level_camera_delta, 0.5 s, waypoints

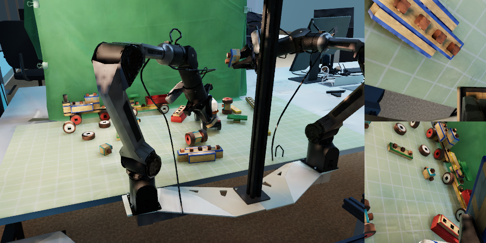R 192 180 1059, -89 36 28, -2 -65 76, 31. L 76 332 911, 35 91 23, 55 -40 73, 17. Camera 499, 0 36 93, 100 0 0

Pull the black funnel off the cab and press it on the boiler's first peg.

R501496497501500501488 L509531511511528538486
